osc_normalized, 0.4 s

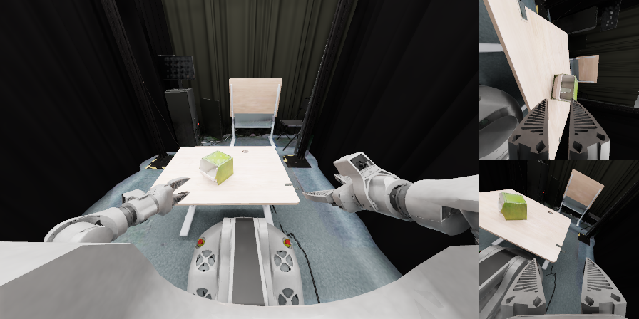R 112 -262 214, 78 2 -63, 31 -88 36, 119. L 198 256 130, 87 -28 -40, 38 -12 92, 55. Base. Camera -238 24 554, 84 0 -55, 0 -100 0

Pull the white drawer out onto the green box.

[0.000, 0.000, 0.000, 0.000, 0.000, 0.000, -0.98, 0.137, 0.006, -0.062, 0.007, 0.007, -0.104, 0.21, 0.000, 0.000, 0.000]
